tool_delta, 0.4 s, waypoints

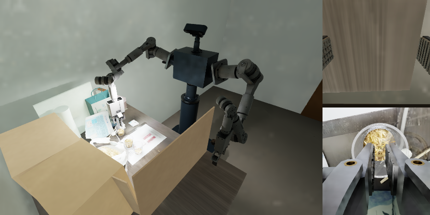R -281 697 807, 1 100 -1, -78 0 -62, 11. L 306 701 537, 5 100 0, 67 -4 74, 81. Camera 779, 0 56 83, 100 0 0

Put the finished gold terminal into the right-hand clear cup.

R497500522500500500498 L501499500
